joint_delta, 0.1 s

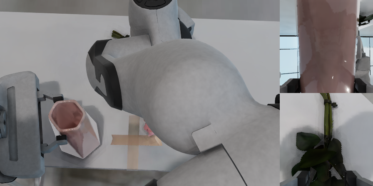R joints 42 38 -19 -113 18 148 14, 562 -22 65, 1 -3 -100, 67 -74 3, 44. L joints -10 23 26 -147 -88 79 34, 389 152 178, 18 -98 0, 98 18 1, 66. Camera 168 -8 911, 36 1 -93, 4 -100 0

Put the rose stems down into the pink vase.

R470526528520521510473502 L500497502495495507493494
